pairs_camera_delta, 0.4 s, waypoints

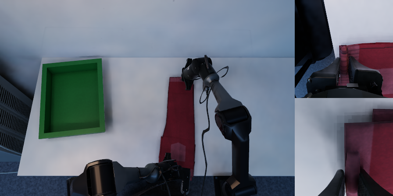R 176 -97 1129, -17 13 98, -7 99 -15, 11. L 74 312 991, -1 32 95, 14 -94 32, 12. Camera 1063, 0 -36 -93

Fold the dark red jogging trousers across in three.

R: position x=+3 y=+19 z=+16 rotation rx=-10.5 ry=-2.5 rz=-0.7 grip=+37 | L: position x=+0 y=+0 z=+0 grip=+23
